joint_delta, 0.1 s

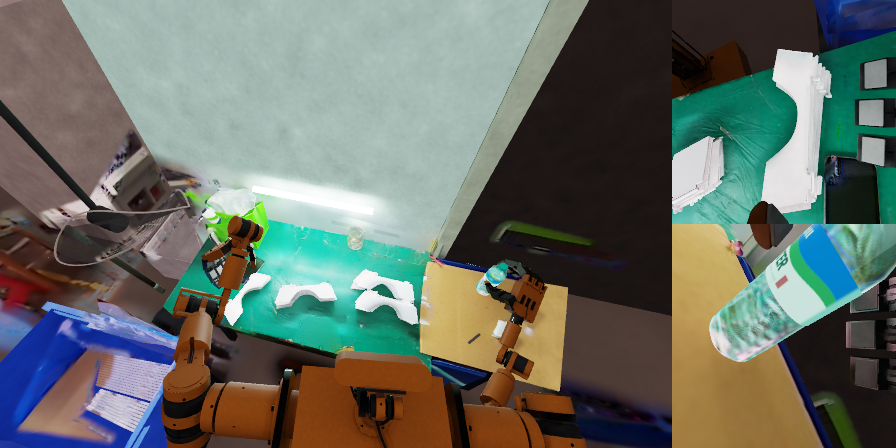R joints 102 -86 -48 -67 -25 -39 53, 582 -569 143, 52 48 -71, -47 85 23, 78, tips -130 -44 139, -183 -133 130, -159 -162 128, -134 -188 115. L joints -141 -68 -70 72 19 -110 132, 547 507 138, -37 -67 -64, -63 69 -35, 90, tips -131 49 137, -183 151 123, -157 179 122, -130 204 110. Camera -74 73 1258, 63 4 -78, 8 -100 1

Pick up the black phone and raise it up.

R499500500501499502500498i504503500m503502501r502502501 L502498501505502495496499t500500500m500500500
